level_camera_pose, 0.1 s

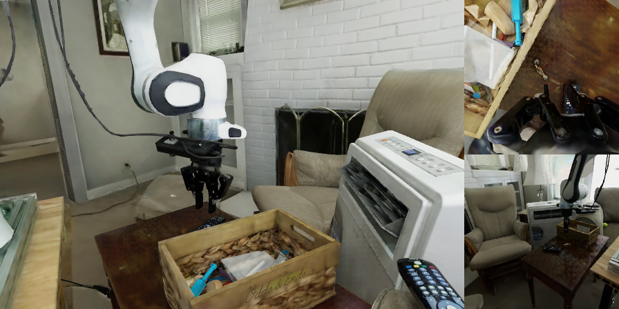R -81 285 640, -9 100 1, -85 -8 52, 35. Camera 425, -1 24 97, 100 6 0
R480571410491600501415492552035

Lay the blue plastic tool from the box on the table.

R480564400483599504415484550035
